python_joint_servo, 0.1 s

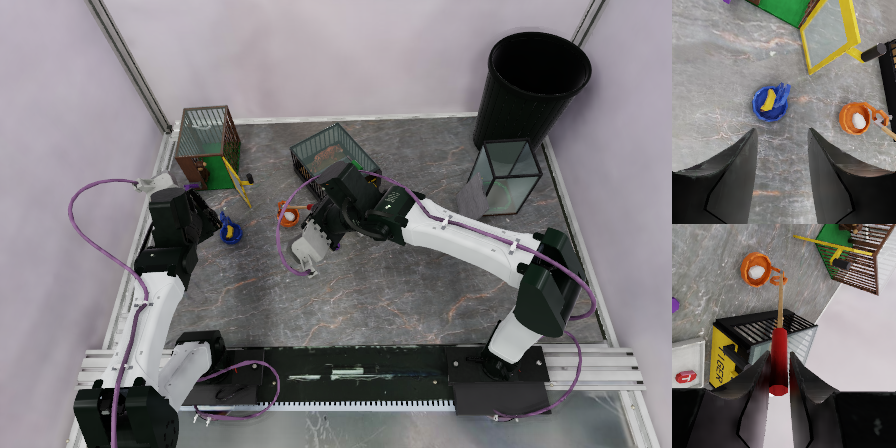R joints 55 95 80 -29 -9 -87, 275 73 223, 29 67 -68, 43 54 72, 13. L joints 2 51 38 -20 -9 -26, 292 328 182, 82 19 -54, 39 -87 29, 38. Camera -176 1 949, 50 4 -86, 0 -100 -4
right.servo_j([0.958, 1.653, 1.388, -0.509, -0.150, -1.526])
right.gripper.move(0.013)
left.servo_j([0.040, 0.885, 0.661, -0.354, -0.153, -0.453])
left.gripper.move(0.038)

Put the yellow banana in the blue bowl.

right.servo_j([0.959, 1.662, 1.534, -0.691, -0.148, -1.530])
right.gripper.move(0.000)
